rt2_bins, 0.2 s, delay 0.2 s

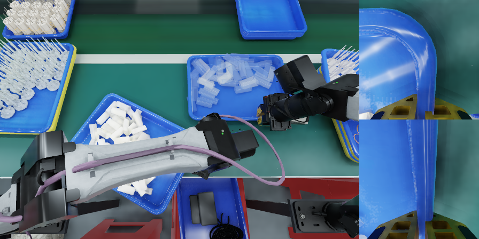R 272 -249 30, 19 20 -96, -98 -1 -20, 4. L 146 -20 24, 11 18 -98, -46 -86 -21, 4. Camera 57 1 565, 36 0 -93, 0 -100 0

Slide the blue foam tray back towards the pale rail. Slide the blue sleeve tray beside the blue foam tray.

0 123 125 127 128 129 137 255 123 130 128 125 127 119 255
